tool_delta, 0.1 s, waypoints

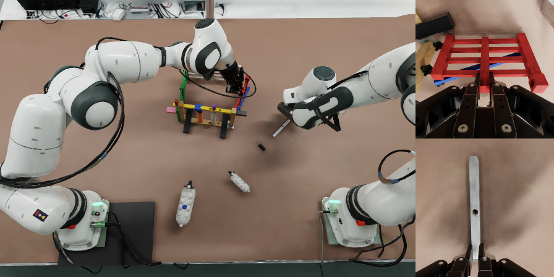R 384 1043 481, 0 100 -1, -70 1 71, 12. L 142 934 556, 44 87 -21, 42 1 91, 15. Camera 1055, 0 94 34, 100 0 0

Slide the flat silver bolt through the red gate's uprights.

R502498498500500500489 L503510498497499499485
